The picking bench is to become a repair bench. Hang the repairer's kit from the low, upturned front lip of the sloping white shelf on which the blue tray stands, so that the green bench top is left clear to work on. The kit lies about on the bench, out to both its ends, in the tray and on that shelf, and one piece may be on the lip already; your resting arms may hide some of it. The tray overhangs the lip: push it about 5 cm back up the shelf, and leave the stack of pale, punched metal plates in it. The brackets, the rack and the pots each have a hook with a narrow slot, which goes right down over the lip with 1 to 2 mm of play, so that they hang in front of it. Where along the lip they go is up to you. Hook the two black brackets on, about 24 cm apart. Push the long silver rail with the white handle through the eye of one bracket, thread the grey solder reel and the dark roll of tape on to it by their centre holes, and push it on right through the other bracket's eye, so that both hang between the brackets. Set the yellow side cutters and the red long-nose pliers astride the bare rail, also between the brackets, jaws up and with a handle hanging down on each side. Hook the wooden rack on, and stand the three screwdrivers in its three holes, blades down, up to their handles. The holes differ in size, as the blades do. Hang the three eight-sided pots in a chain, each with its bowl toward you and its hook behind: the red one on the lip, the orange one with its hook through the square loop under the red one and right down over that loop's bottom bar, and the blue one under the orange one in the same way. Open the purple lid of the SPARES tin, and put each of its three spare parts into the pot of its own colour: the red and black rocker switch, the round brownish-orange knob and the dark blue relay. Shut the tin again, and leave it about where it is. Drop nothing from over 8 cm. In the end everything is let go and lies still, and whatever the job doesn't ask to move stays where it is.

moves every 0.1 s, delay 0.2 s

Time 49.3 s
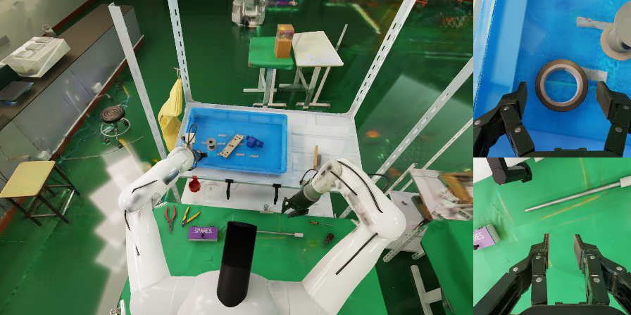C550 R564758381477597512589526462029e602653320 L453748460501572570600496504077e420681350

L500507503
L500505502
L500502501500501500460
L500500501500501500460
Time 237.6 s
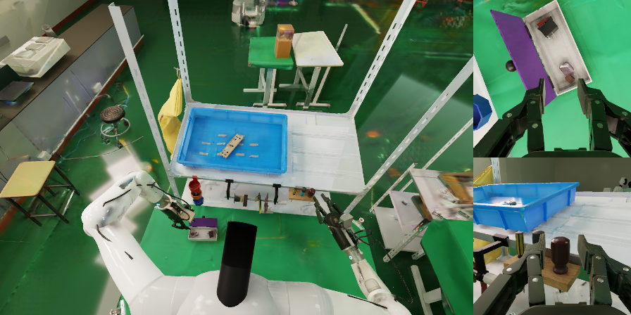C550 R600740395462487592593496537038e621717271 L448795380531595497447515417037e400681337

L506515497504536518500
L507514498503535516500
L504511498502526512500
L503508497501518508500
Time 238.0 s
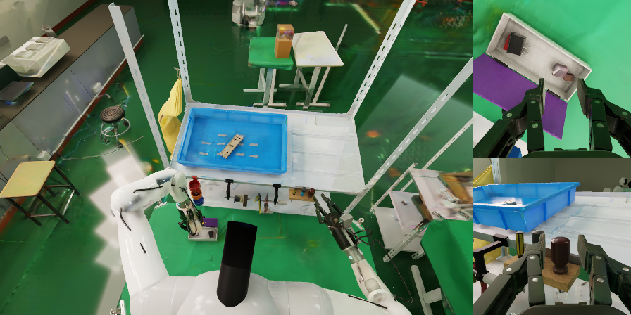C550 R600740395462487592593496537038e621717271 L452801379504600495410501456037e416678348

L499504500501508504500
L499502500e502506501
L497501501e499506500
L498500500
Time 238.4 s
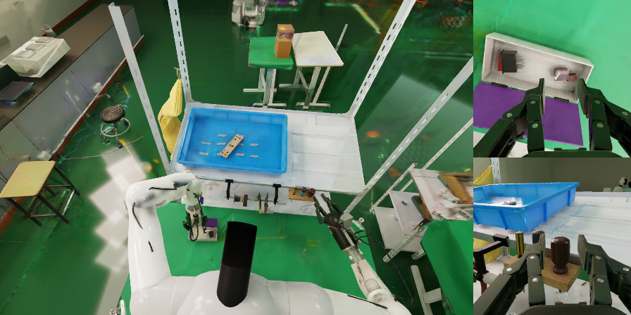C550 R600740395462487592593496537038e621717271 L453803378496600496405495470037e424678351

L498500500
L498500501
L498500501
L498500501
L498500501
L498500501
L498500501
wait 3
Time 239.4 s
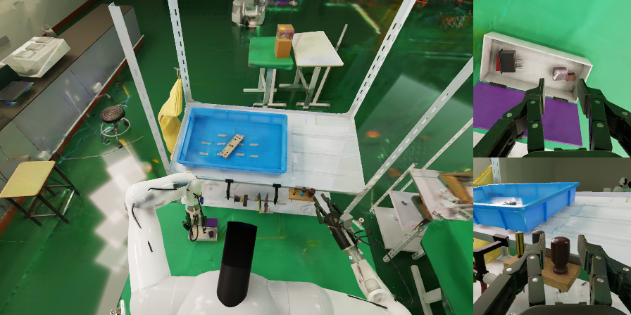C550 R600740395462487592593496537038e621717271 L452803378496600496405495470037e423679351

hold
L499506500499500499500
L499513500498500497500
L500520499497499496500
L501522500497498495500
L501520499497499496500
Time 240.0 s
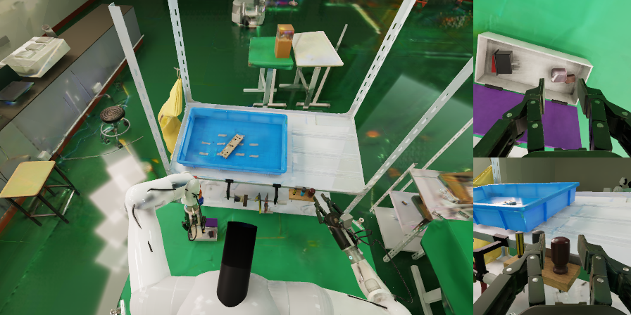C550 R600740395462487592593496537038e621717271 L451808379499600494404497471037e422683351

L501512499498499497500
L503509499
L503509500
L501509500
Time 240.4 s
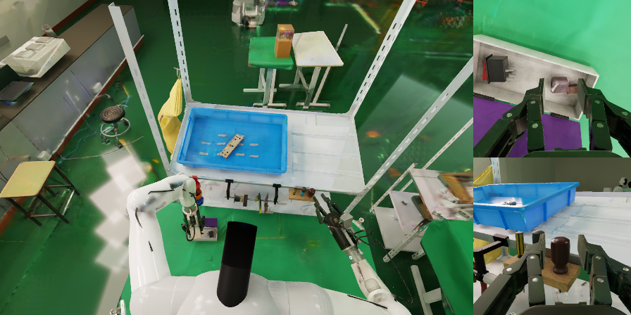C550 R600740395462487592593496537038e621717271 L451814379503600491405500469037e422688351

L500508500
L501508500e500511500
L501508500e501512500
L500507500
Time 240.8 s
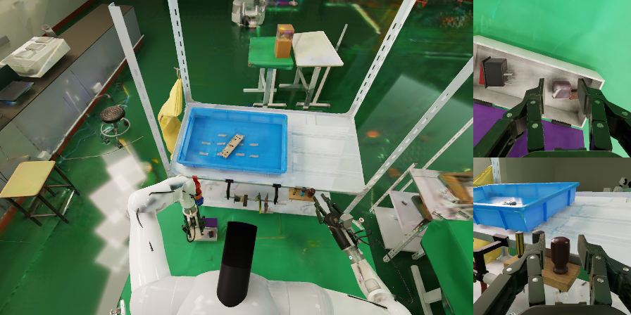C550 R600740395462487592593496537038e621717271 L452818378503600491405500470037e422691351

L500506500
L501503501500500499462
L501500501500500499462
L501499500500500500475
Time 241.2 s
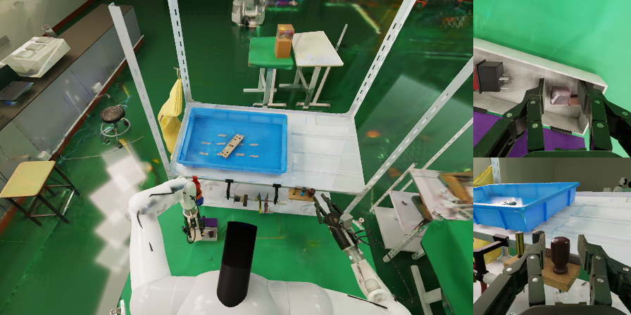C550 R600740395462487592593496537038e621717271 L451820378503600491405500470026e422694351

L502500499500500500494
L502500500
hold
hold
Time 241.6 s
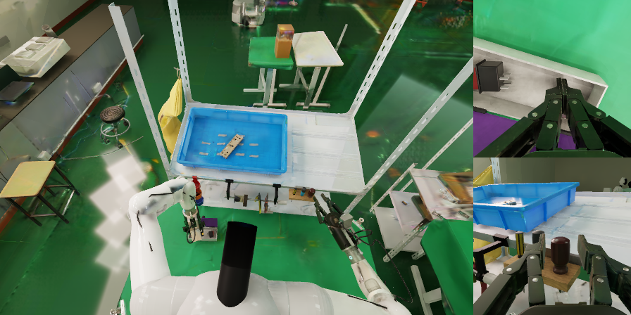C550 R600740395462487592593496537038e621717271 L452820378503600491405500469000e422694351

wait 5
L500496500
L500493500
L500488499499500500514
L500484499499500500508
L500480501500500500519
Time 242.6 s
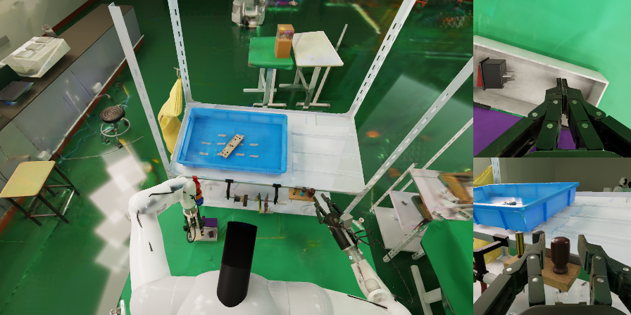C550 R600740395462487592593496537038e621717271 L452817378503599490405500470002e422692351

L501478501500500500513
L500480501500499500523
L500481501500499499516
L500486500500500499515
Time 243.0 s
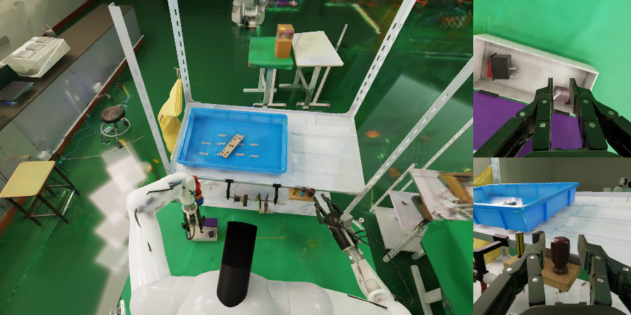C550 R600740395462487592593496537038e621717271 L452809379503600491405500469024e421688351

L500491500500500500508
L501496499500500500505
L501498499
hold
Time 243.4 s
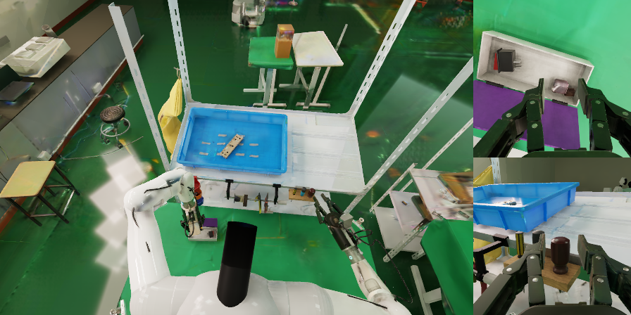C550 R600740395462487592593496537038e621717271 L451806379503600491405500469039e421685351

hold
hold
L500501503501504500500
L499503505502508500500
L497507510504514501500
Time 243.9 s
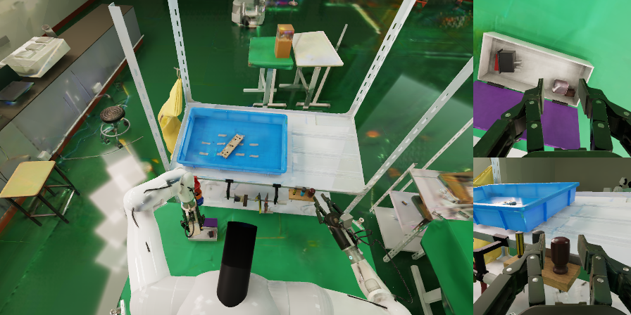C550 R600740395462487592593496537038e621717271 L452805379503600491404501471039e420685350

L497510512506520501500
L496513511505518501500
L495515509504513501500
L496517505502507501500
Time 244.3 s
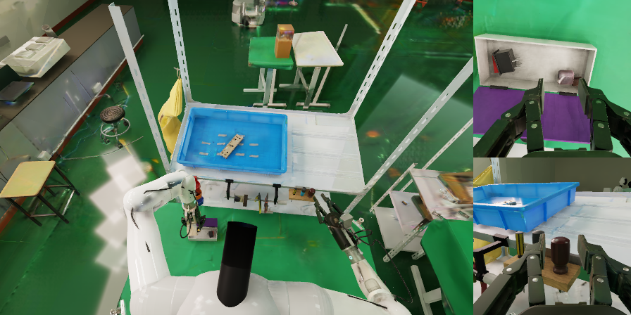C550 R600740395462487592593496537038e621717271 L451809384502600497400501495039e420687350

L498518501
L498516499
L499514500
L499510500
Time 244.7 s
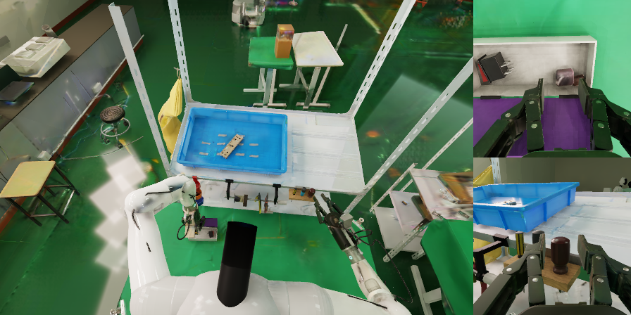C550 R600740395462487592593496537038e621717271 L451815385501600499400501501039e420690350

L499507500
L501503500
L503502500
L507501499
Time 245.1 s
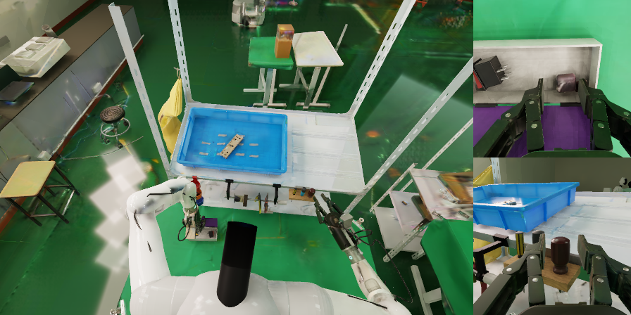C550 R600740395462487592593496537038e621717271 L451817386501600499400501501039e421692351

L510501499
L512500499e506506502
L512499498e506506502
L508493498
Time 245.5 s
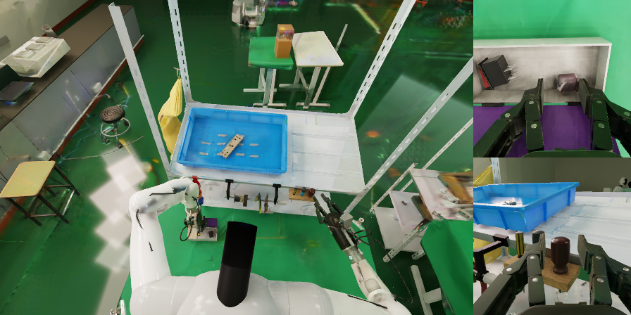C550 R600740395462487592593496537038e621717271 L455817386501600499400501501040e423692351

L504487499
L502479501
L500475499
L499480499
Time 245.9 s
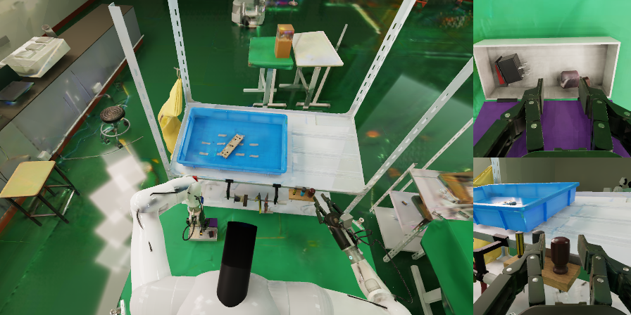C550 R600740395462487592593496537038e621717271 L457812385500600499400500501040e423691352

L498487499
L499494499
L500497500
hold
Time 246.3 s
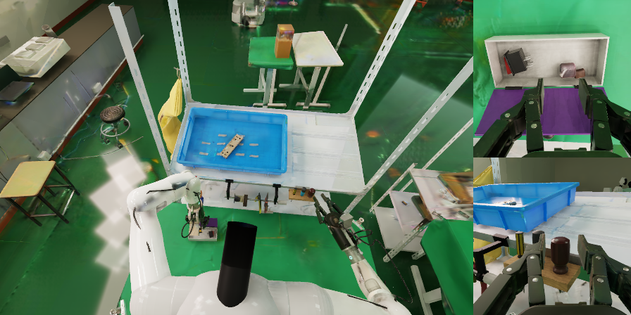C550 R600740395462487592593496537038e621717271 L456806385501600499400501502040e423687351

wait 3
L497504500500499502500
L495507500500498503500
L491514500500498505505
L489518500500497505505
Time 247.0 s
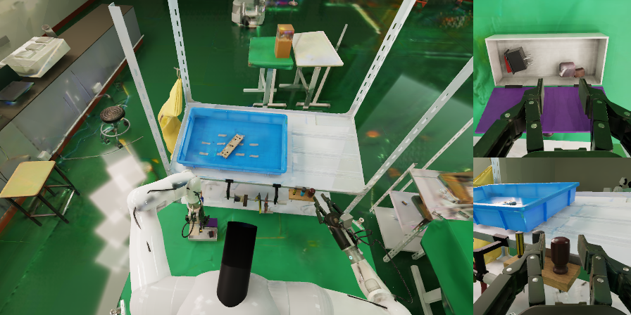C550 R600740395462487592593496537038e621717271 L456807385499600499400499500040e424687352

L493513500500498503500
L496511500500499502500
L497513501
L496513499500500502500
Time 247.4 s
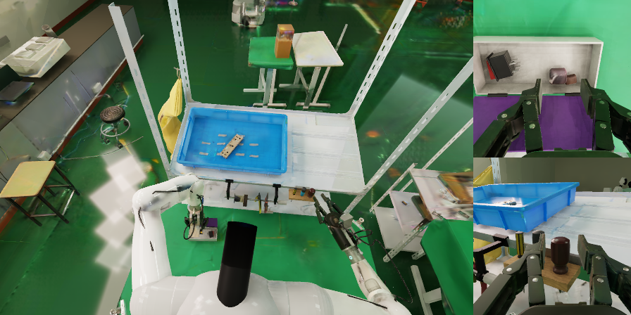C550 R600740395462487592593496537038e621717271 L453812385494600499400494497044e426690353

L497511500
L499509500
L499509500
L499508500e501512500
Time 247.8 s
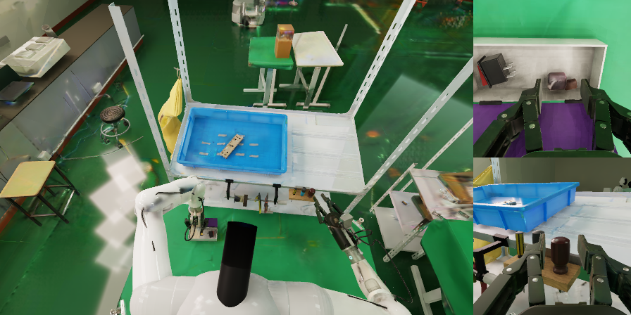C550 R600740395462487592593496537038e621717271 L452816385493600499400493496044e427693353

L499508500e501512499
L498507500
L497504500500500501460
L499502500500500500460
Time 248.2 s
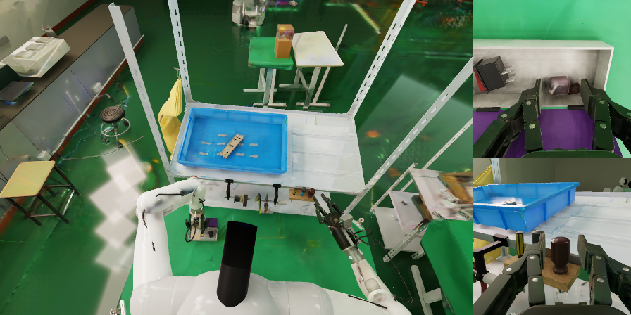C550 R600740395462487592593496537038e621717271 L452819385493600499400493497044e428695353

L500502500500500500467
L501502500500500500468
L501502500500500500468
L500502500500500500468
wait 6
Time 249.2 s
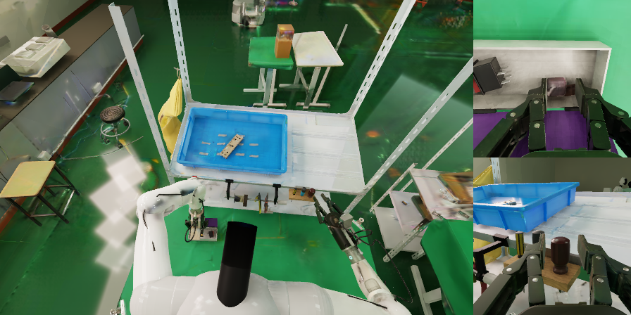C550 R600740395462487592593496537038e621717271 L452819385492600499400492496032e428696353

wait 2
L501501500500500500514
hold
L500500500
L500500500500500500493
L502500500500500500490
L503500500500500500493
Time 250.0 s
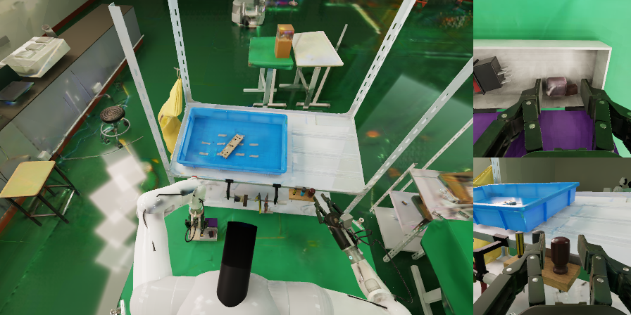C550 R600740395462487592593496537038e621717271 L452819385492600499400492496042e428696353

L506500500
L508500500
L506500499
L506501499
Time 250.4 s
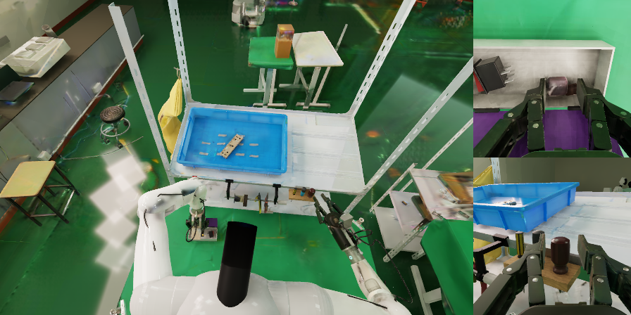C550 R600740395462487592593496537038e621717271 L453819386492600499400492496036e429696353

L506501500
L505500500
L503500499500500499500e496506498
L501499498500500496511e487506496
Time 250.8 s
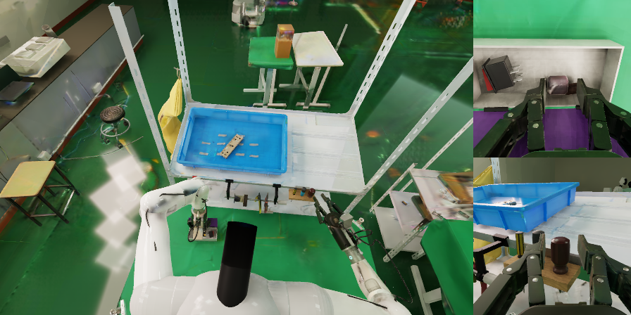C550 R600740395462487592593496537038e621717271 L455819386492600499400492496036e429696353

L497499498500500495511
L496499499500499495513
L500499499500500496507
hold
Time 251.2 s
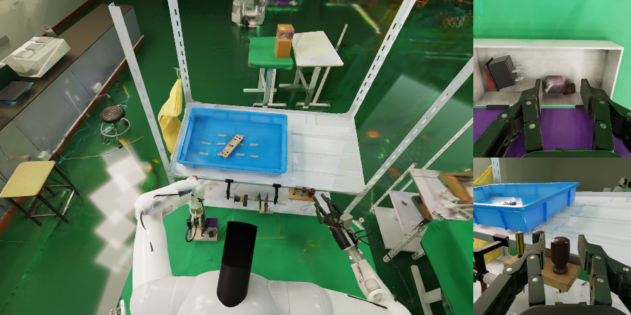C550 R600740395462487592593496537038e621717271 L455818385498600499400498496047e425697352

hold
hold
hold
hold
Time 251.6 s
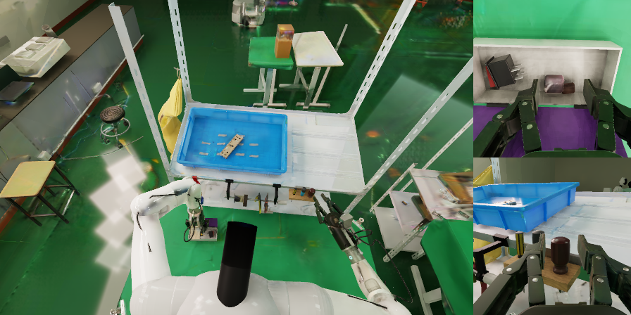C550 R600740395462487592593496537038e621717271 L455818385500600499400500497050e423697351

hold
L500502500500500499500
L500504500500500498500
L500505500
L500504501500499498500
L500502501501499499460
L499501501500499500460
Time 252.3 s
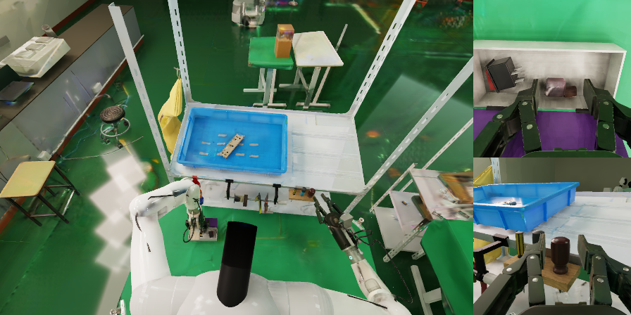C550 R600740395462487592593496537038e621717271 L456820385503600499400503497050e422698351

L499500501500501500460
L499500501500500500468
L499500501500500500468
L499500501500500500468
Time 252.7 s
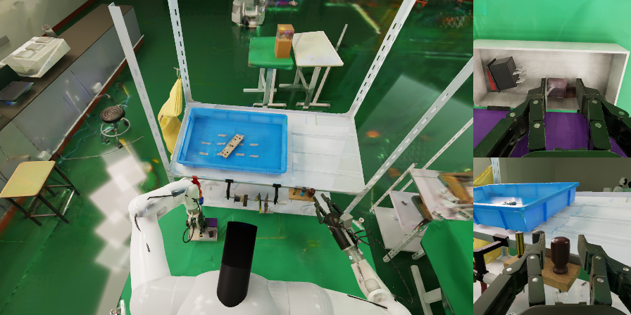C550 R600740395462487592593496537038e621717271 L456820385503600499400503497033e421698350

hold
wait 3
L499495499
L499489498
L499478497500497499490
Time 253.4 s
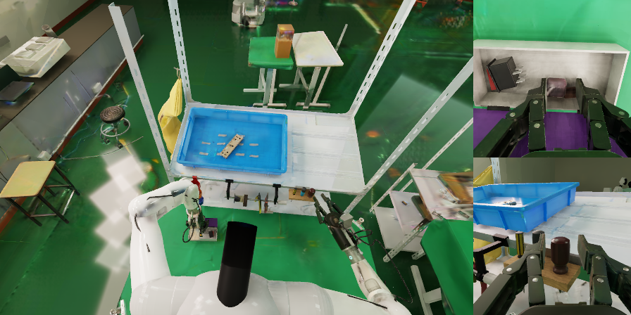C550 R600740395462487592593496537038e621717271 L456819385503600499400503496033e420697350

L500471495500493497490
L500468495498484491490
L500469496496475486490
L498470498495467482490
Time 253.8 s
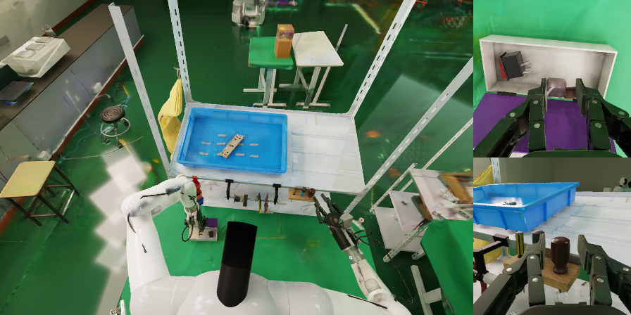C550 R600740395462487592593496537038e621717271 L456809383510600498402509485033e413693347

L499471497494465479490
L494473500493464478490
L490474501493464478490
L482476505494464478490
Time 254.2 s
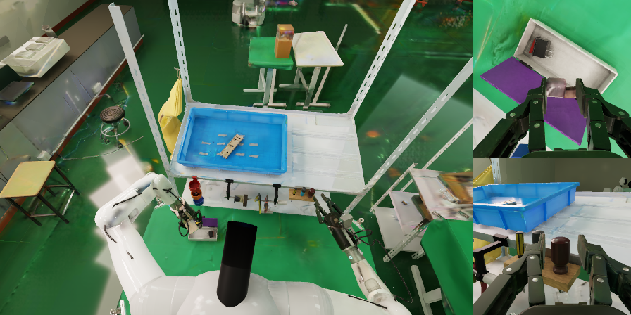C550 R600740395462487592593496537038e621717271 L455798381538593501427531439033e396693334

L476477507495464477490
L470478509495464477490
L468478510495465476490
L470481514495466475490
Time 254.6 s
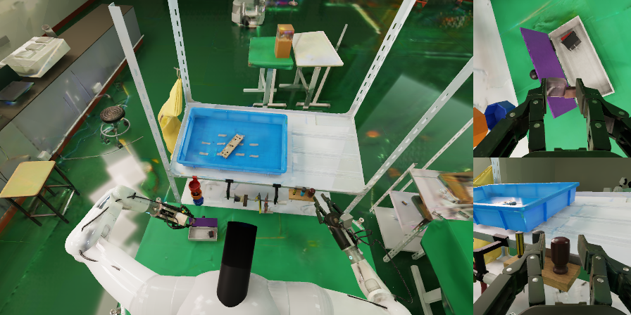C550 R600740395462487592593496537038e621717271 L448788384561577519478540411033e382697315

L472486517496466474490
L485501529496468474490
L494516539495470474490
L507527546494473475490
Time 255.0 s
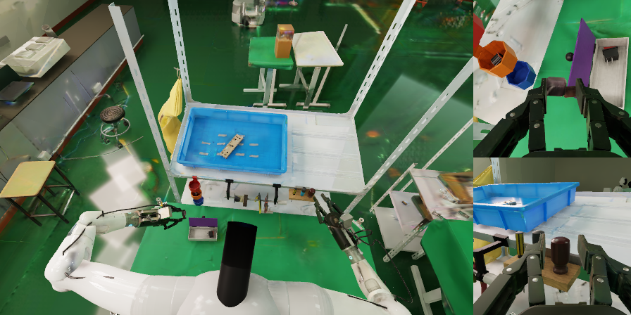C550 R600740395462487592593496537038e621717271 L438784392570554547536531412033e377704301

L512534548493474476490
L513526536495481482490e519545507
L510518523496488487490e516533504
L504508512498495494490
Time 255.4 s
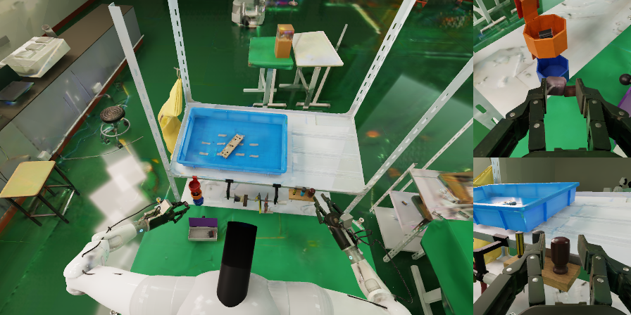C550 R600740395462487592593496537038e621717271 L443794410564538567570507429033e381717302

L503503503
L502499500
L503500500
L503500500
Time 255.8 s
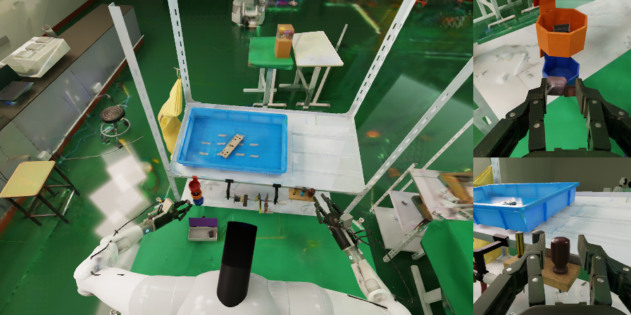C550 R600740395462487592593496537038e621717271 L443796413562536569574502433033e384723303

L502499500
L502499500
L502500500
L502500499
L502500499
L503500499
L503500499
L503500499
L502500499
L502500499
L502500499
L502500499
L502500499
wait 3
L503501502
L505501505
L509500511
L512500514
L512501514
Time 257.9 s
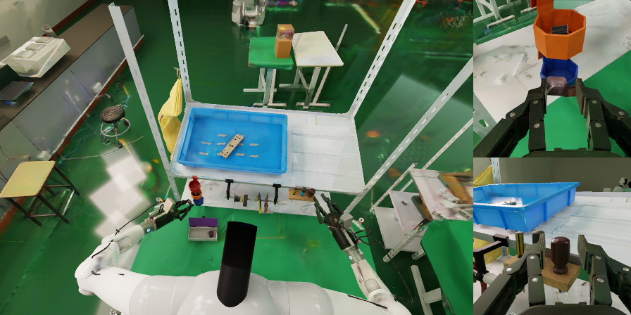C550 R600740395462487592593496537038e621717271 L445797415563536569574502433033e385724305

L511501513
L506500509
L505501507
L504503507
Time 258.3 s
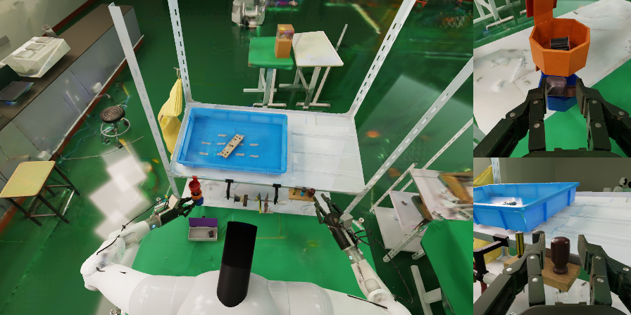C550 R600740395462487592593496537038e621717271 L450797419563536569574502432033e387726308

L505502507
L504502506
L504503506
L504503505
